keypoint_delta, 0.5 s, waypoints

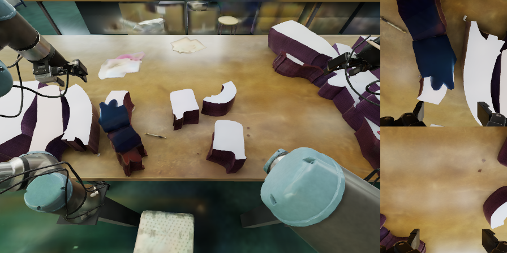R 534 344 489, -1 88 47, -100 -2 3, 88. L -454 389 499, -11 92 37, -95 1 -30, 77. Camera 763, 0 81 59, 100 0 0

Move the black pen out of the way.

L658626520544515405446517466
